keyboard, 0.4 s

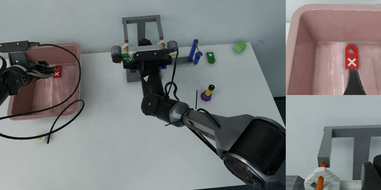R 6 499 426, -12 7 99, 99 0 12, 22. L -340 555 384, -8 70 71, 99 1 10, 40. Camera 703, 0 89 45, 100 0 0

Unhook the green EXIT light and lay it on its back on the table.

R> x22
